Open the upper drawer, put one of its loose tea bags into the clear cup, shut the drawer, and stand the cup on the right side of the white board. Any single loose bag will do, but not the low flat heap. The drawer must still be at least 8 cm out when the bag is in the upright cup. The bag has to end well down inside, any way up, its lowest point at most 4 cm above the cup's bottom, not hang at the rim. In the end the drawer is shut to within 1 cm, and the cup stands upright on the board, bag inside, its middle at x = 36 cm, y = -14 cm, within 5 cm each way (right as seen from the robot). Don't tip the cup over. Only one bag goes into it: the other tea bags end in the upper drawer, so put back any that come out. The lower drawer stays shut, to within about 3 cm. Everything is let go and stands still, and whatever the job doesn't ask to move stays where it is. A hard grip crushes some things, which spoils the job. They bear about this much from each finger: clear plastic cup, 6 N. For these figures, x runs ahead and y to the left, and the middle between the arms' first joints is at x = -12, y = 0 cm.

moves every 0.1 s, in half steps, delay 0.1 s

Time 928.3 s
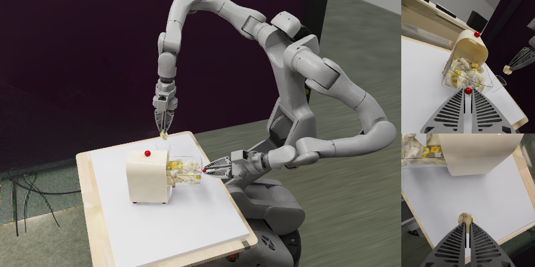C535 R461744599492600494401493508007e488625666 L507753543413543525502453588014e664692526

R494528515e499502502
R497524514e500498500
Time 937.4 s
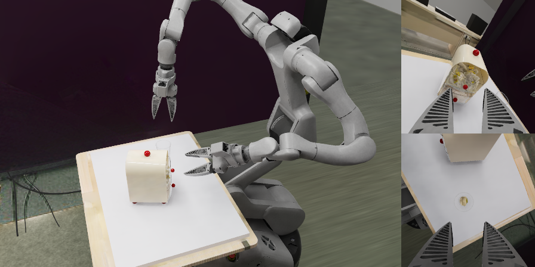C535 R460737616493600494401493508069e495614679 L489742539413542525502453588069e647703518

hold
hold
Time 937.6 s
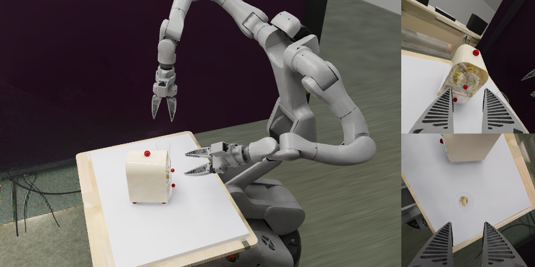C535 R460737616493600494401493508069e495614679 L489742539413542525502453588069e647703518

hold
hold
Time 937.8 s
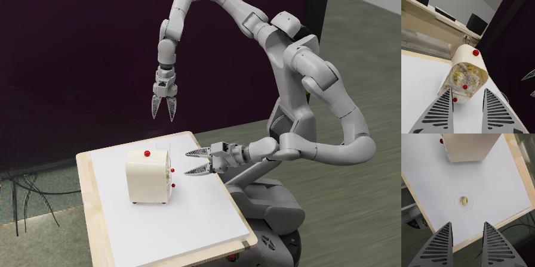C535 R460737616493600494401493508069e495614679 L489742539413542525502453588069e647703518

hold
hold
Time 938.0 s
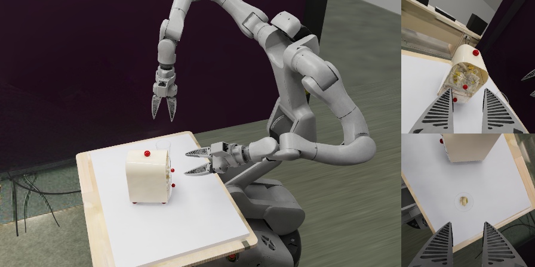C535 R460737616493600494401493508069e495614679 L489742540413542525502453588069e647703518

done
